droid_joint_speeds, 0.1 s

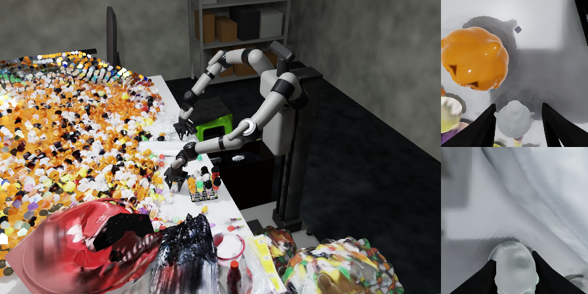R joints -50 64 -75 -84 -17 -5 -44, 391 -359 15, 8 3 -100, 94 32 8, 29. L joints -50 10 -61 -53 -39 -1 -62, 557 57 16, 13 2 -99, -79 61 -10, 42. Camera 868 1480 1242, -30 -77 -56, -93 36 0

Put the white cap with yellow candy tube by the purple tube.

[0.00, 0.00, 0.00, 0.00, 0.00, 0.00, 0.00, 1.00, -0.01, -0.03, 0.00, 0.03, -0.01, 0.04, -0.06, 0.55]
